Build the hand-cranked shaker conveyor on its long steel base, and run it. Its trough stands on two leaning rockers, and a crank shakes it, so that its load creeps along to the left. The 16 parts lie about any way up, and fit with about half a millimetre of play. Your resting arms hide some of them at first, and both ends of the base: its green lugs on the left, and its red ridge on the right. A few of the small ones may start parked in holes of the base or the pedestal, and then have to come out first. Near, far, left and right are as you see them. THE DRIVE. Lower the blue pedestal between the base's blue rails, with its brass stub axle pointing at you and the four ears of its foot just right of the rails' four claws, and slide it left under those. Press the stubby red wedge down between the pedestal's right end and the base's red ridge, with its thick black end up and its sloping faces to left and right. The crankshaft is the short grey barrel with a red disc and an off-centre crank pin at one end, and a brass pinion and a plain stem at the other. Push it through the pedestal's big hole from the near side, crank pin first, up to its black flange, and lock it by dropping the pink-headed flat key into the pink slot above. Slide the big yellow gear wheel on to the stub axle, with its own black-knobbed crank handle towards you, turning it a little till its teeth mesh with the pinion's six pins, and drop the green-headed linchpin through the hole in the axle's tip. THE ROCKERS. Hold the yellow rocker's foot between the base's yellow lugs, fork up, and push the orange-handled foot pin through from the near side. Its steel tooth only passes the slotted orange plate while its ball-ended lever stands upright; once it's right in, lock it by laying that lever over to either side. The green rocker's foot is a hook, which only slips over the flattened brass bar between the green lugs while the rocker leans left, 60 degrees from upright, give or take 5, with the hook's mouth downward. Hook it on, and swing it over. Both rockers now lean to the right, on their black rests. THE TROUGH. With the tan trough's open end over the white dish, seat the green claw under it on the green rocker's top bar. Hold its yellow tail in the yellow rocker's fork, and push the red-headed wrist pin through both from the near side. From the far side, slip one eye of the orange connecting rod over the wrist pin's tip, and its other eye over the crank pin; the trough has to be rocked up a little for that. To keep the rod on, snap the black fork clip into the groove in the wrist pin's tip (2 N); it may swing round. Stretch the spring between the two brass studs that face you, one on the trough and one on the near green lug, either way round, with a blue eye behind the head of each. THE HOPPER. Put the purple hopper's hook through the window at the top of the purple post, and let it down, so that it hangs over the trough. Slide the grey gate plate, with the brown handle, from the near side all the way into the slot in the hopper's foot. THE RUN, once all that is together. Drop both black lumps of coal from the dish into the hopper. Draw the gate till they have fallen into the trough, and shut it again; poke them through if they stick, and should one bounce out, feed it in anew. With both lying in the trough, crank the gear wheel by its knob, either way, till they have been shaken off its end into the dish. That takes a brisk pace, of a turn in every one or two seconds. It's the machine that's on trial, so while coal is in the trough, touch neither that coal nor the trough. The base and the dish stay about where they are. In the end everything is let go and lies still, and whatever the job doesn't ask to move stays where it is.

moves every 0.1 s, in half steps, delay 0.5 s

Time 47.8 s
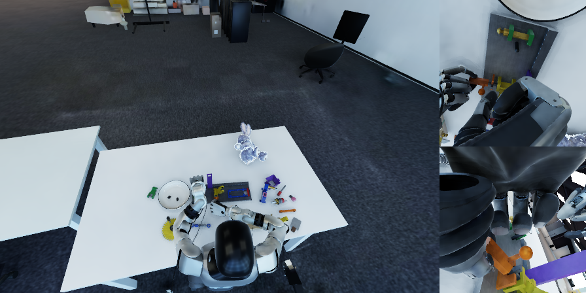C548 R499746362494569572600499509015e567716321 L480722378528595510469499595045e460715323

R502496501498494499490
R505494503496490500490
R504496509497492501490
R501498514
R499498513
R501496510
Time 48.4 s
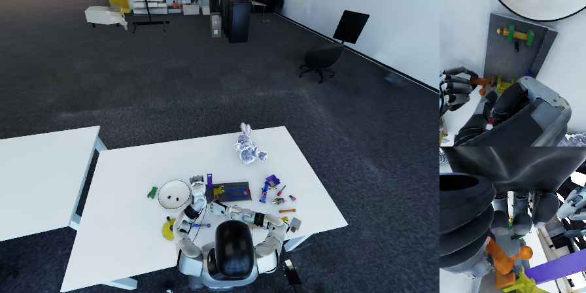C548 R499746362494569572600500509015e567714322 L480722378528595510469499595045e460715323

R502496505
R500496504
R500496504
R502496505
R500496504
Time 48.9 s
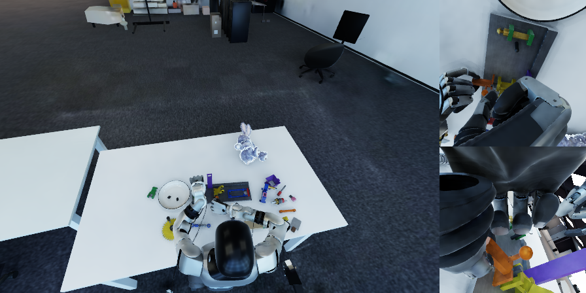C548 R499745363491570570599500513015e567713323 L480722378528595510469499595045e460715323

R500496504
R501498503502500485490
R501498503502500471490
R501498503502500463490
R499498502503500461490
R500500500503500461490
R502500501504502459490
R502500501504502459490
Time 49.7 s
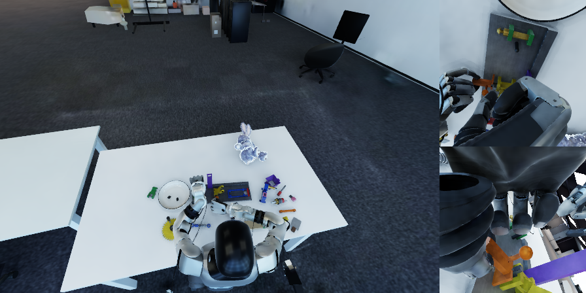C548 R499745363496571570599493513015e566712324 L480722378528595510469499595045e460715323

R500500500504500459490
R500500500503500461490
R502500501503500461490
R502500501502500460490
R502500501503500458490
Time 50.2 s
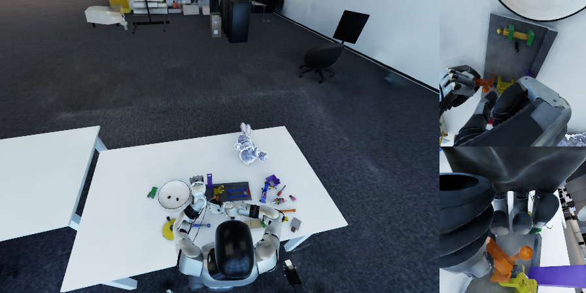C548 R499745363519566572591460512015e558705330 L480722378528595510469499595045e460715323

R502500501502500471490
R502500501501500487490
hold
hold
hold
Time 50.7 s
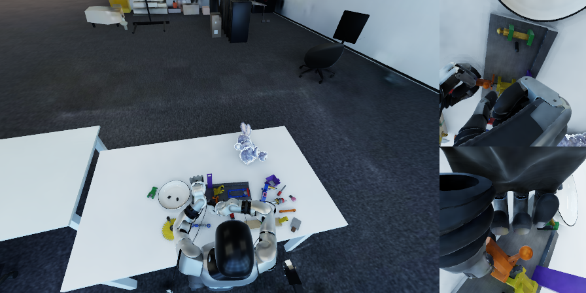C548 R500745363536557574577437511015e551701333 L480722378528595510469499595045e460715323

R500500500501500498517
R500500500500500500517
R500500500500500500513
hold
hold
hold
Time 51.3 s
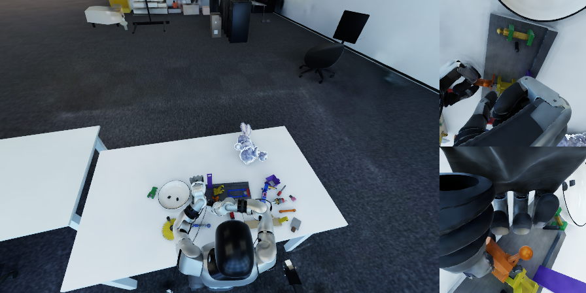C548 R500745363539555574573433511015e547700334 L480722378528595510469499595045e460715323

hold
hold
hold
hold
hold
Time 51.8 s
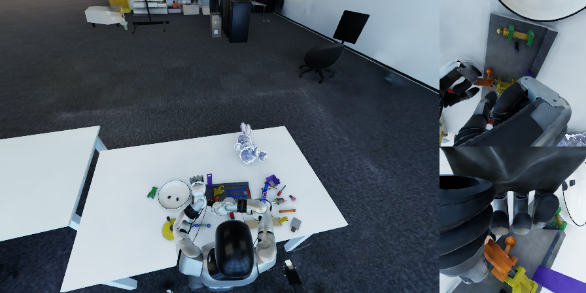C548 R500745363539555574573433511024e547700334 L480722378529595511468498595045e459715322

R496494491 L475498509506488497496
R490486481 L448496519510478494500
R483476468 L408496522511462483500
R477468462 L385498519512452475500
R493462471501502503500 L365500508513444468500
R511456481499506502500 L360500501514440467500
R538442493499512502500 L355504489513440468500
R551432498499514502500 L357508483514442471500
R555448500500512500500 L358516472513444477500
R547470498500508500500 L360522468511446481500
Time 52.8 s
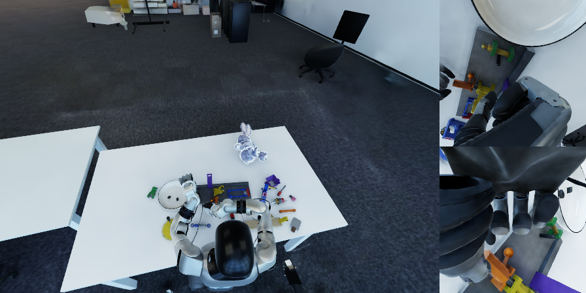C548 R497741358540554574573432511024e547698334 L462721381535590528444496583045e455715320

R535502499500506500500 L363534463508450486500
R530522500 L366542461506454489500
R515520502 L382558462504462497500
R509508505 L395568467501470503500
L426574482499482506500
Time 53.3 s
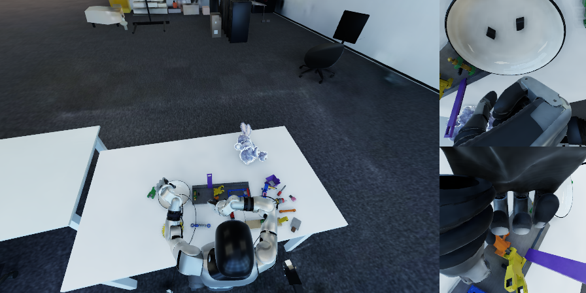C548 R509730358547555569574432503024e554694334 L428724377533577554412504548045e450717314

L449574493498492508500
L474566502500500509500
L490556506500506509500
L499536506499506506500
L499518502
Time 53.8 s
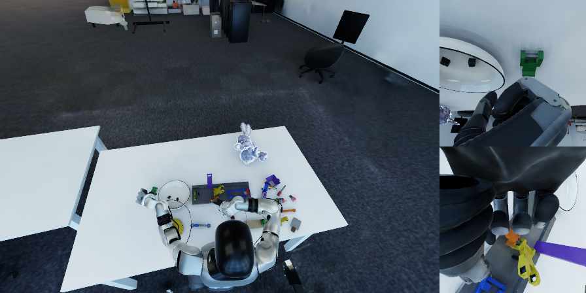C548 R511733358548555568574433503024e558695333 L406734371520575563403504525045e448718312

L500506500
hold
hold
hold
L503506504
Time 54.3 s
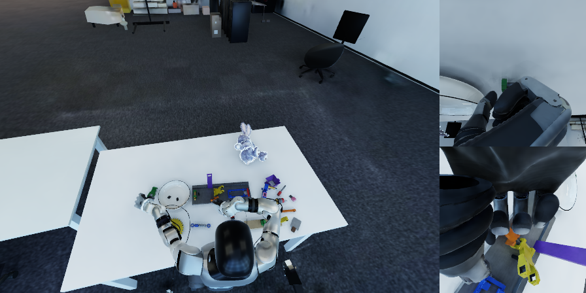C548 R511733358548555569574432502025e558695333 L403744371516575564403500525045e448719312

L503510506
L502514508
L503514511
L505516512
L505516512
L506514510
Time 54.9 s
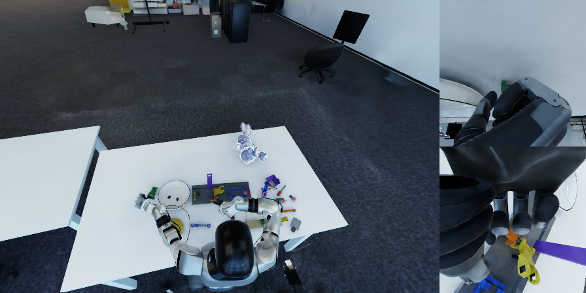C548 R511733358548555569574432502025e558695333 L403745372516576563403500525045e449718312

L506514510
L503514511
L504512509
L501506503
hold
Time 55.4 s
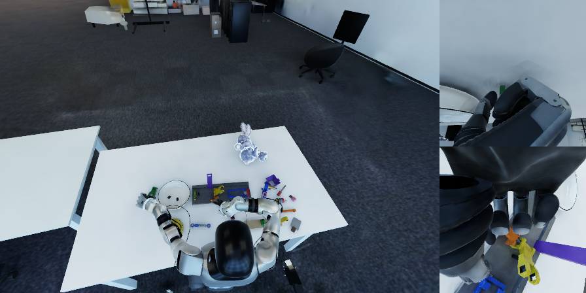C548 R511733358548555569574432502025e558695333 L403748374516576563403499526045e449717314

hold
hold
hold
hold
hold
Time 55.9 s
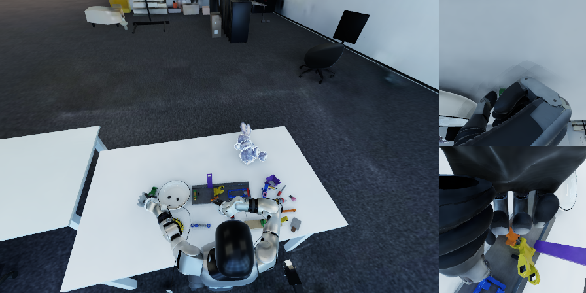C548 R511733358548555569574432502025e558695333 L404749376516576563403499526045e449715316

hold
L500502500500500500495
L501502498500500500495
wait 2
L498502499498500499461
L498502499498500499461
L498502499500500500469
L499502497500500500469
L501502498500500500469
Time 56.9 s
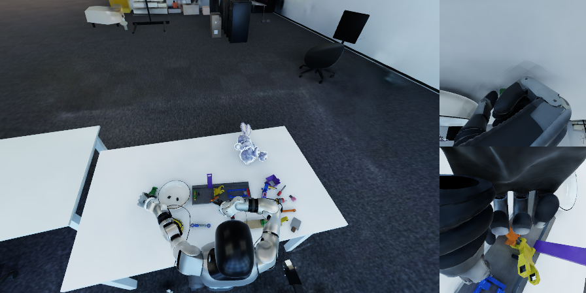C548 R511733358548555569574432502025e558695333 L404749376517576563404499526041e449715316

L501488498
L500476500
L500454500
L500434504
L499444506503500506490
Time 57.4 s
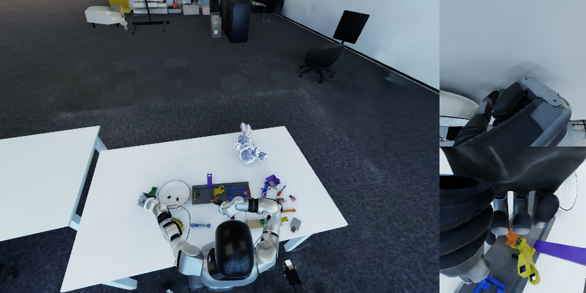C548 R511733358548555569574432502025e558695333 L404749376516576563404499526035e449715316

L496466507503500506490
L497482505
L499486506
L498486508
L497486505
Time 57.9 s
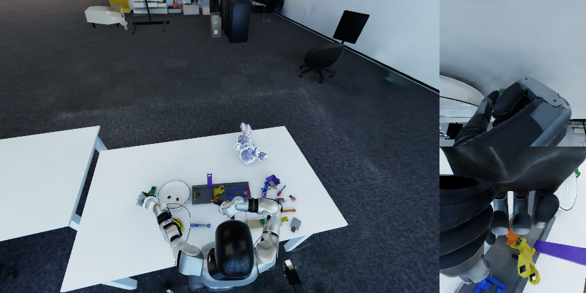C548 R511733358548555569574432502025e558695333 L404743375517576562403501525035e449716315

L497488505
L498492504
L498494504
L499496502
hold
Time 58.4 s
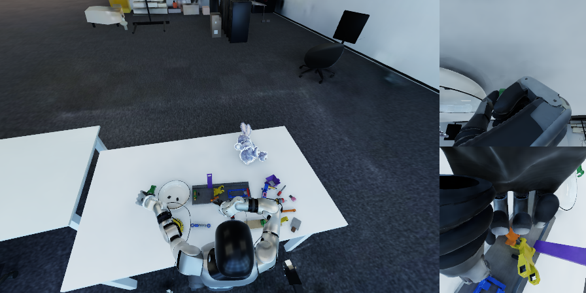C548 R511733358548555569574432502025e558695333 L404742375517576563403500525035e449716315

hold
hold
R481498489490506515500 L510482510502510505490
R462498481479510530500 L518462521504520514490
R438490468463514550500 L541436537505536523490
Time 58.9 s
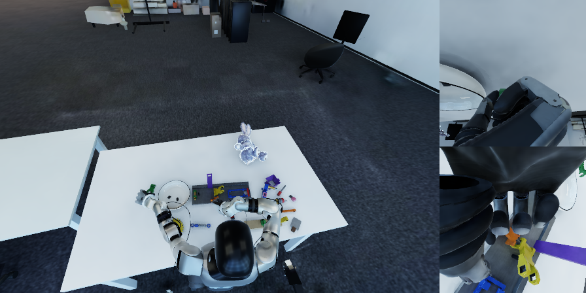C548 R511733358548555569574432502025e558695333 L404741375516576563403499526035e449716315

R425484463455518562500 L559420546506548531490
R417470464448520570500 L589418547503560536490
R418458466447522571500 L607424543498566537490
R425446475445524570500 L623444529493568537490
R429438479444524572500 L632460518489570537490
R440432489443526571500 L637486500484570537490
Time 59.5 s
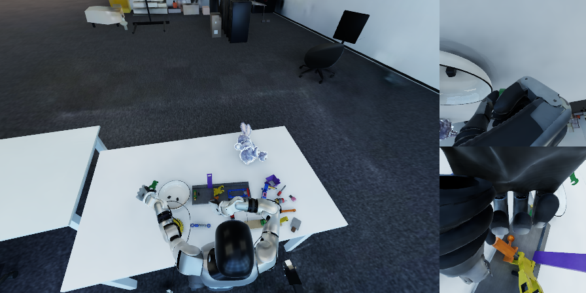C548 R501732353534579551590457506025e557699332 L411730382520577561413485546035e448716314

R447426496443526569500 L637500487481570538490
R459422507443528567500 L625520473478564536490
R467422514443528567500 L613530464478560531490
R479424525441528566500 L587538461479548525490
R486426529439528565500 L567536462482540520490
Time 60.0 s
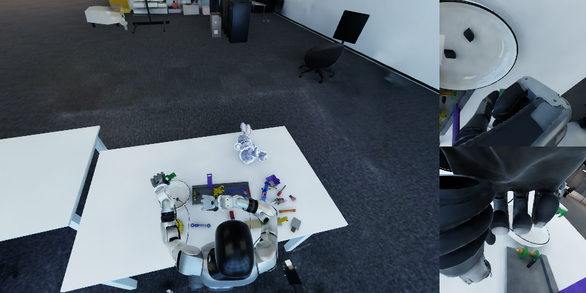C548 R488723349497599515600503497025e555704332 L435720387524586546449471581035e448717313

R499430538437530564500 L542534469486528513490
R506436542438530562500 L528532474491520509490
R519446549438530559500 L513518484495510502490
R526454553436528558500 L504506493
R534466555434528557500
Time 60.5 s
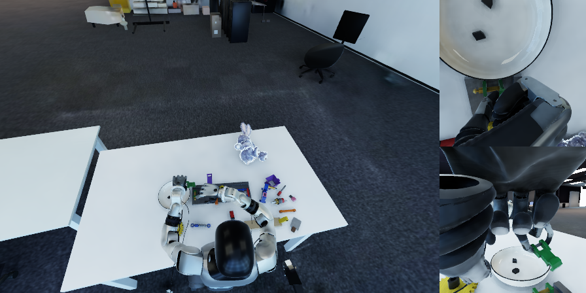C548 R482708353451585481584541465025e554711330 L458727380517596521494479598035e447719310

R537476557432526556500 L497498501
R543490555432526554500 L497496501
R547500556431524551500 L496496500
R550516550431522551500 L496496500
R548526545429520550500e477526480
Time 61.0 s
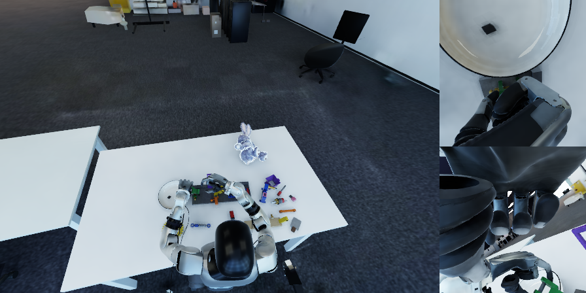C548 R486698365415541467550544426025e551717326 L462731376513598516505484599035e446720308

R546536537430516548500
R544540531433514547500
R536540522443510542500
R524536511451506535500
R512528502465502526500
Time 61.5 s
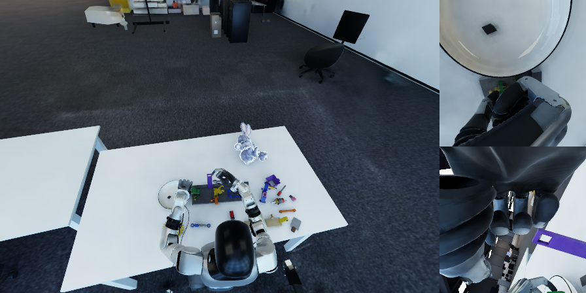C548 R498701378403490480519511402025e549723322 L461731376514598516504483599035e446720307

R504522497472498521500
R494508494486496513500
R489500491494494506500
R484494491501494503500
R482492490501494503500
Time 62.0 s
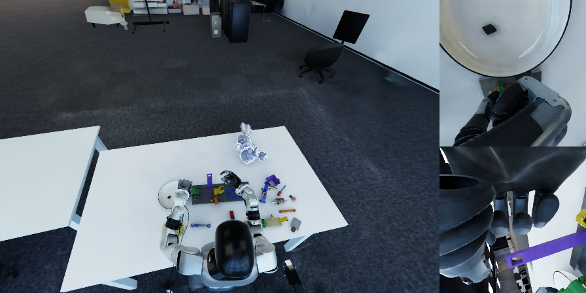C548 R507711384409458503510472404025e546727319 L461731376515598516504483599035e446720307

R482492490502494501500
R482492490504492502500
R484492491504494500500
R489494494
R495496497
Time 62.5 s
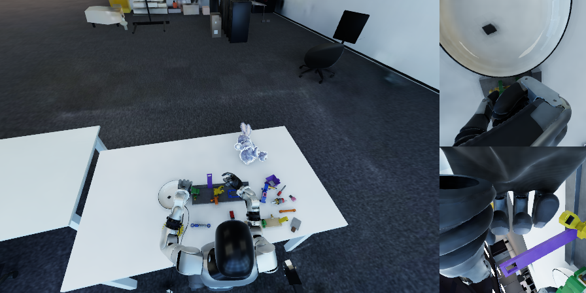C548 R509713385411454508510465407025e545728318 L461731376515598516504483599035e446720307

R498496499
hold
hold
hold
L497506501
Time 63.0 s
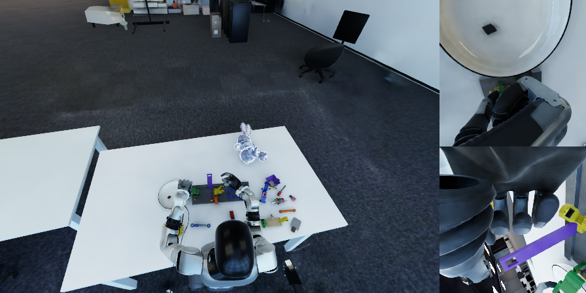C548 R507712384412454505512466407025e545728318 L461731376515598516504483599035e446720307

L496510500499498502490
L493512501
L491516500496498503490
L493512501
L496506500
L497504501
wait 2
